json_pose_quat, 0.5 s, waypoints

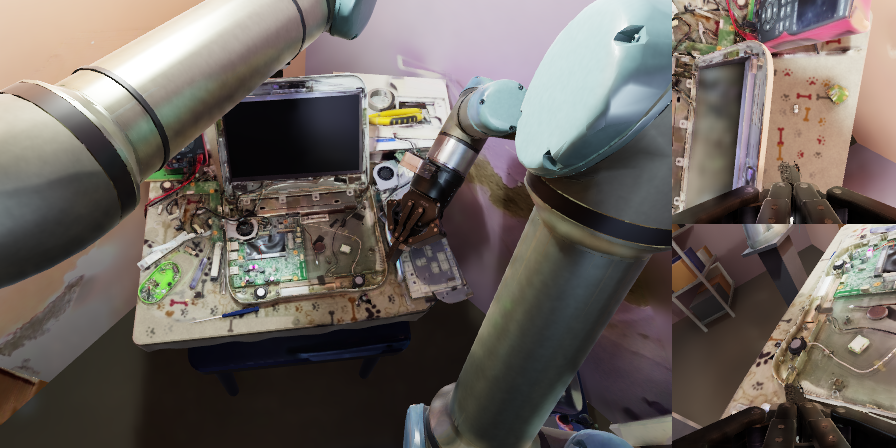R 366 -193 25, -64 54 -54, 77 45 -45, 0. L 654 -18 174, -1 0 -100, 99 12 -1, 0. Camera 71 6 767, 44 -13 -89, -14 -99 8
{"right": {"position": [0.366, -0.193, 0.025], "rotation": [0.476, -0.522, -0.707, -0.032], "gripper": 0.000}, "left": {"position": [0.654, -0.018, 0.174], "rotation": [0.004, -0.662, -0.749, 0.001], "gripper": 0.000}}

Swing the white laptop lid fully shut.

{"right": {"rotation": [0.476, -0.522, -0.707, -0.033]}, "left": {"position": [0.631, -0.019, 0.183], "rotation": [0.002, -0.662, -0.749, 0.001]}}
